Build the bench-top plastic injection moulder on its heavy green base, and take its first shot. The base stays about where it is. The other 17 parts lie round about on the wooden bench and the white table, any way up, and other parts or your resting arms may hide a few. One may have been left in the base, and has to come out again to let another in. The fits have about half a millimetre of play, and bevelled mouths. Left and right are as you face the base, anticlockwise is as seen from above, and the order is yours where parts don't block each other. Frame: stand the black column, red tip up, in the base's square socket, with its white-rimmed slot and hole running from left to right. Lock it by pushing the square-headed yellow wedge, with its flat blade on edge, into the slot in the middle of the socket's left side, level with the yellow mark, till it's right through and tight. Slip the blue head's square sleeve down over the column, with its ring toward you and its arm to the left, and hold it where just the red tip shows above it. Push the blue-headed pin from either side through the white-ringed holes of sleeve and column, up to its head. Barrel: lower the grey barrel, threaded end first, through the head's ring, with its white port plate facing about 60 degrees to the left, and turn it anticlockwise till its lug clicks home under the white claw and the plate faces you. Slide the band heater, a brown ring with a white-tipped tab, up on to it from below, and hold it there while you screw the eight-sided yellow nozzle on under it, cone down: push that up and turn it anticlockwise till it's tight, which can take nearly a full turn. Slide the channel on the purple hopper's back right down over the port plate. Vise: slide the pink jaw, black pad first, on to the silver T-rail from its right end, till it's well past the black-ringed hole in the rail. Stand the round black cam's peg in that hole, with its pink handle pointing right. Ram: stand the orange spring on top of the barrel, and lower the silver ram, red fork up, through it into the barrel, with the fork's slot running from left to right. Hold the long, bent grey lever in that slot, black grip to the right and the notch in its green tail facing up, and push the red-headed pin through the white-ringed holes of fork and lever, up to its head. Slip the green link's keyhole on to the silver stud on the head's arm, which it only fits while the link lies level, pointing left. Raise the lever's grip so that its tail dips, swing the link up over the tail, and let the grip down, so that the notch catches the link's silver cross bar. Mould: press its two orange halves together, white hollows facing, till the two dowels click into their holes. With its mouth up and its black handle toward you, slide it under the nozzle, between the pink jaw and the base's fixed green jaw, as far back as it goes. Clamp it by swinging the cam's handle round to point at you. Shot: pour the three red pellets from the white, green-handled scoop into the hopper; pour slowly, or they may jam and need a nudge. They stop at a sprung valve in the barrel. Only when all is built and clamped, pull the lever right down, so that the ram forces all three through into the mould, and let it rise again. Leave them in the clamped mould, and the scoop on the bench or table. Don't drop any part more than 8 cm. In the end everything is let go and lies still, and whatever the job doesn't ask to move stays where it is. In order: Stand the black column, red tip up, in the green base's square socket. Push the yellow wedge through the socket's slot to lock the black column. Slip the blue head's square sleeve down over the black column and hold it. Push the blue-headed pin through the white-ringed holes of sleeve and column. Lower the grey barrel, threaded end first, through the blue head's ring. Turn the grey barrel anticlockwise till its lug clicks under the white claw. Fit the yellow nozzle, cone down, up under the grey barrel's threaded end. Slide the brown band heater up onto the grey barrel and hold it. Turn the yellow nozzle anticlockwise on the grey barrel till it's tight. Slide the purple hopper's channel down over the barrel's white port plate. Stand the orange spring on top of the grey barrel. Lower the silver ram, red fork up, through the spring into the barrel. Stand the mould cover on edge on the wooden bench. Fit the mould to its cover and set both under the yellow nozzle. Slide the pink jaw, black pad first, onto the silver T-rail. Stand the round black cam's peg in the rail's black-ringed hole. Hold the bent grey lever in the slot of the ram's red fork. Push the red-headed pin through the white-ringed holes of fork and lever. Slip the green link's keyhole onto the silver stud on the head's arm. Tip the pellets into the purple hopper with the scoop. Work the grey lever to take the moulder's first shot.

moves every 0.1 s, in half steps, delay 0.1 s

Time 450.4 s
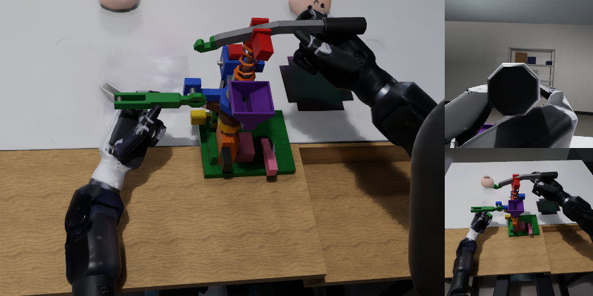C557 R542626380410459485486494599009e629658321 L495665373563423505488497599016e480696281

L496496506
L496498506
L496498506
L498498504
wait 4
L498500494498500500490
L499498488496502500490
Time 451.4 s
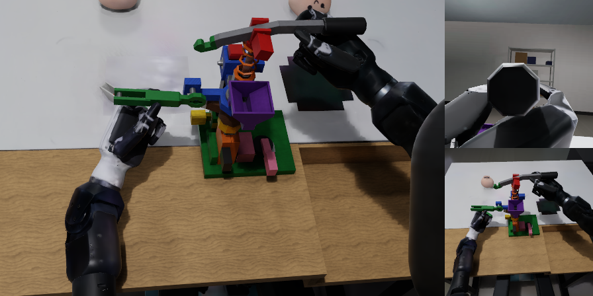C557 R541626380410459485486494599009e629658321 L494664373563423506488497599016e480695281

L499504484494504500490
L501504480496506498490
L501504482
L503506488
L504508492
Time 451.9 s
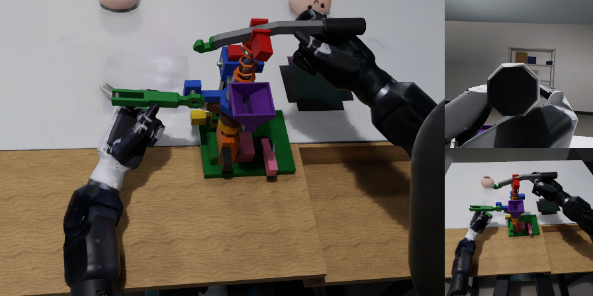C557 R541626380410459485486494599009e629658321 L494663372562422507487499599016e480696279

L504506492
L504506492
L504506492
L504504494
L502502496
hold
